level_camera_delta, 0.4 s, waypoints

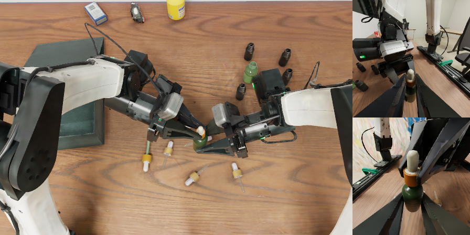R 21 616 241, -95 25 -17, -17 1 98, 31. L 15 561 243, 91 18 -37, -38 -1 -93, 18. Camera 711, -5 90 44, 100 5 0

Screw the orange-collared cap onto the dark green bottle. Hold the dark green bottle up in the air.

R501500501500500500486 L500510500500500500485
